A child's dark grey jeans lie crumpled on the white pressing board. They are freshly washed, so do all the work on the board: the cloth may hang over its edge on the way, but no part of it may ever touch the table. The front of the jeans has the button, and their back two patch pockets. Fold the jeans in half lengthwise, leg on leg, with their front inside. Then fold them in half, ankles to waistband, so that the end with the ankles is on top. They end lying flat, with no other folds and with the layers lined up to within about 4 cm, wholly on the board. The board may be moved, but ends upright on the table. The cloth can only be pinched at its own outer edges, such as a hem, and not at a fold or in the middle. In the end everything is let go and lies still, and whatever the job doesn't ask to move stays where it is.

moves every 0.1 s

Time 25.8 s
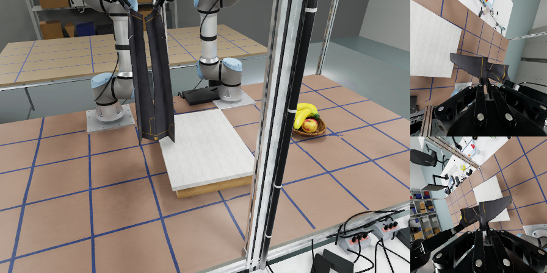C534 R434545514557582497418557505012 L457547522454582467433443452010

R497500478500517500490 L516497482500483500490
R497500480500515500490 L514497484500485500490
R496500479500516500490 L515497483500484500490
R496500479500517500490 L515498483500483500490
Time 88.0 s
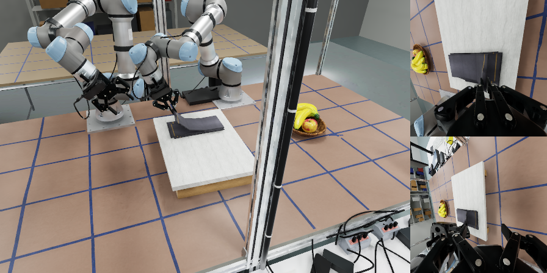C534 R422635498557581515422559481088 L464661535540591511412541477011

R492484483499499505500 L494506498501500495490
R492483482499500505500 L494506498501500494490
R492483482499500505500 L494507499501500494490
R491483482499500504500 L494507499502500494490
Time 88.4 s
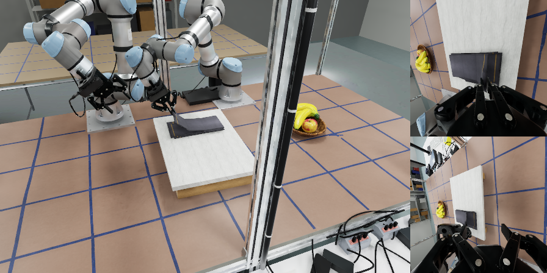C534 R420631494554583514420556480088 L463662535544589511414545477011

R491483482499500504500 L494507499502500494490
R492484483499500504500 L495506499502500494490
R493484483498500504500 L494508498502501493490
R494484483498500504500 L494510498502501491490
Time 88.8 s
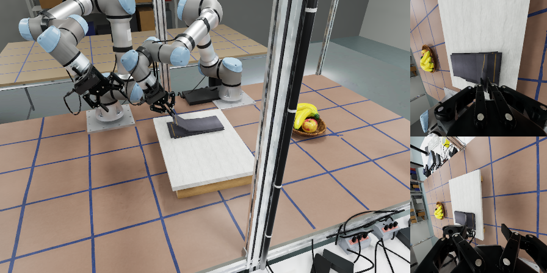C534 R418628490552584514418554480088 L462663535547587513416549478011

R494484484498500504500 L493511498502500491490
R495484484499500504500 L493512498502500490490
R495485485499500504500 L494511498502500491490
R496486487499500504500 L494511499502500491490
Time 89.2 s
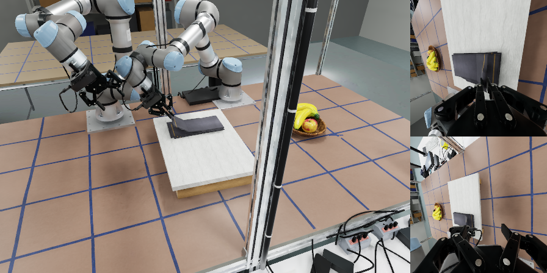C534 R417625486549586513416551479088 L461666535555582514420557479011

R497488489499500504500 L495509499502500493490
R497489490499500503500 L495509499502500493490
R498490491 L495508499502500494490
R498491492500500503500 L495507499501500494490
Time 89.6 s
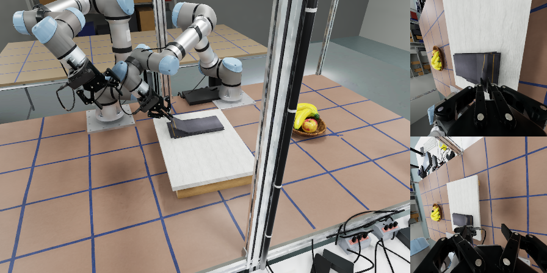C534 R416622483547588512415548479088 L460668534560579516424562480011

R498491492 L496507499501500495490
R498492493 L496507499501500495490
R498492493499500502500 L496506499501500496490
R499493494 L496506499501500496490
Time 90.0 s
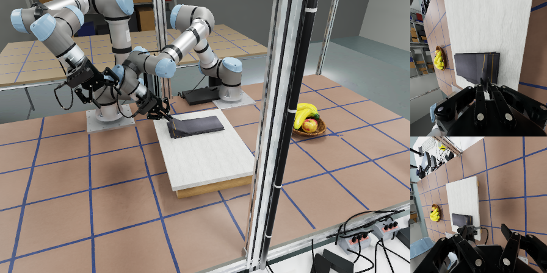C534 R415621481545588512414547479088 L460669534563576516426565481011

R499493495 L496505499501500496490
R499494495499500502500 L497505499501500497490
R499494496 L497505500501500497490
R499495496 L497504500
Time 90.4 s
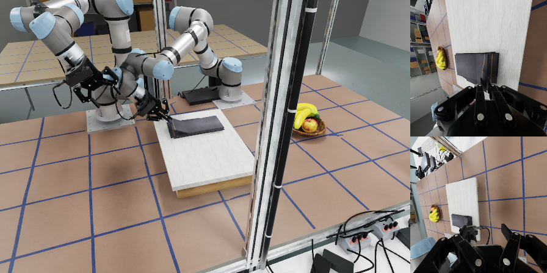C534 R415620480544589511414546478088 L459670534565574517428567481011

R499495497 L497504500500500497490
R500495497 L497504500
R500495497 L497504499500500498490
R500495497500500501500 L498504499501501498490
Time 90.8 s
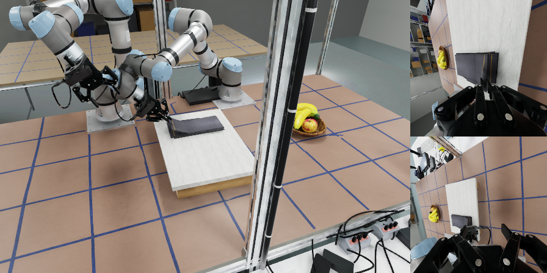C534 R415619479544589511414545478088 L459670534566573517429568481011

R500495497 L498504499
R499496497 L498503500501501498490
R499496497500500502500 L497503500
R499496497 L497503500500500498490
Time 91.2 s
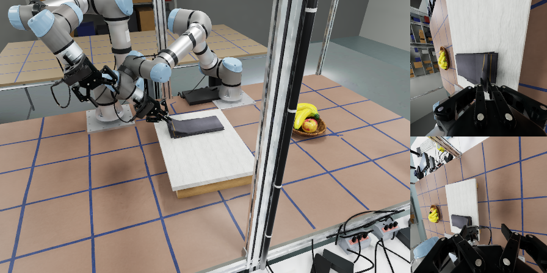C534 R414618479544589511413545478088 L459671534567572517430569483011

R500496497 L497503500500500498490
R500496498 L498503500
R500496499 L498503500
R500497499 L499502500
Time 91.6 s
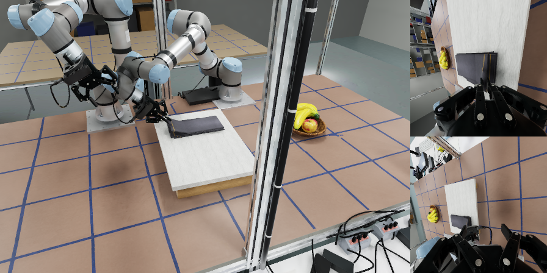C534 R414618478543590511413544478088 L458671534568571517431570483011

R500497500
R500498500
R500498500
hold
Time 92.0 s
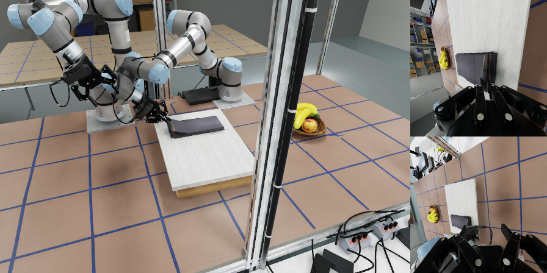C534 R414617478542590511413544478088 L458672534568571517431571483011

hold
hold
L499500499500500499516
L500500499500500499516
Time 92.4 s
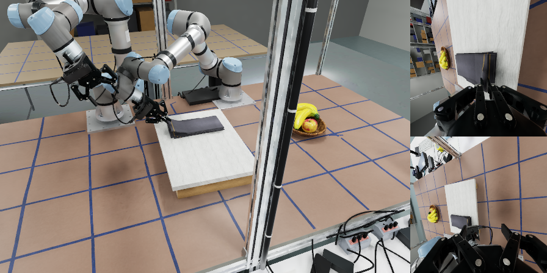C534 R414617478542590511413544478088 L458672534568571517431571482011

L500500500500500499516
L500500500500500500516
L500500500500500500515
hold
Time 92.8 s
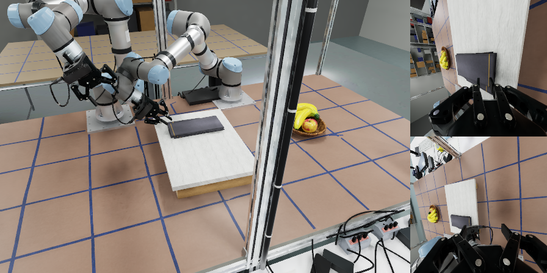C534 R414617478542590511413544478088 L458672534569570517432571482027

hold
hold
hold
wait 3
L493480499499500506519
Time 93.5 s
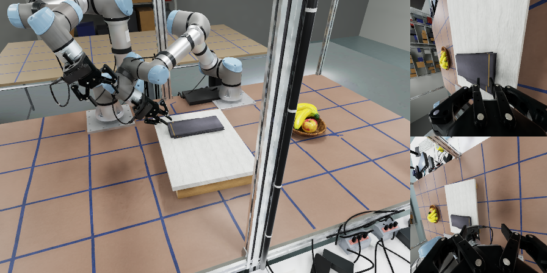C534 R414617478542590511413544478088 L458672534569571517432571483027

L486460497497500512519
L498442500495500519540
L512430502493500525540
L527425507492500528540
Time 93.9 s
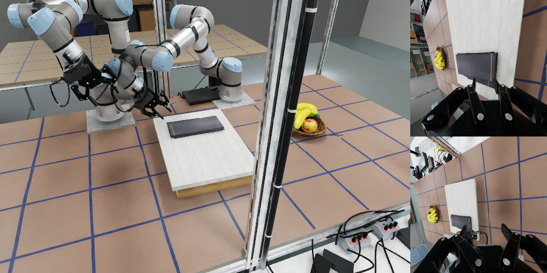C534 R414617478542590511413544478088 L457660534559580515423560480050

L538425510492500530540
L543424512492500531533
L546424513491500532521
L535442510493500524517
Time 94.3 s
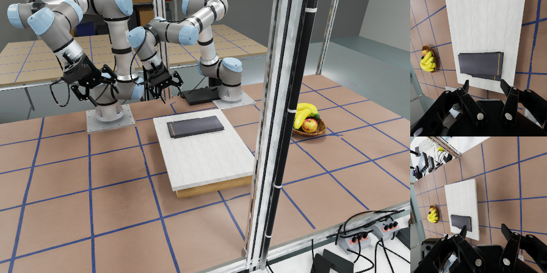C534 R414617478542590511413544478088 L466643536536593510410538477084

L524460507495500517507
L514477504497500509500
L507488502498500505500
L504494501
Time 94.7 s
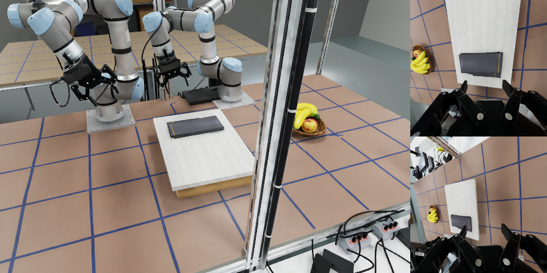C534 R414617478542590511413544478088 L471635537526596507407527476088

L502497501
L501499501
hold
hold
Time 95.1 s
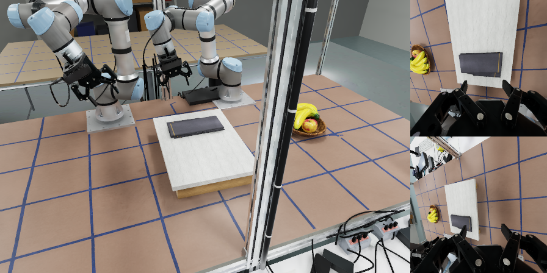C534 R414617478542590511413544478088 L471635537525597506406526476088

hold
hold
hold
hold
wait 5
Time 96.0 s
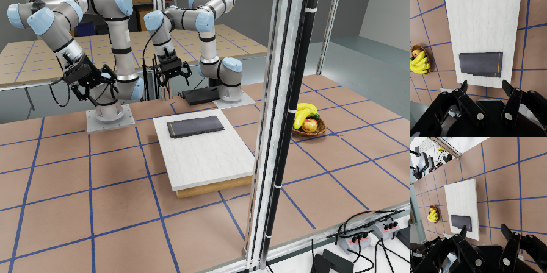C534 R414617478542590511413544478088 L471635537525597506406526476088

hold
hold
hold
hold
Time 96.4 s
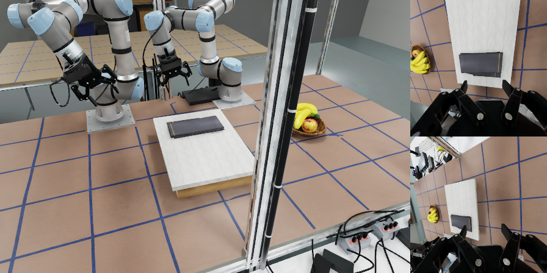C534 R414617478542590511413544478088 L471635537525597506406526476088

done
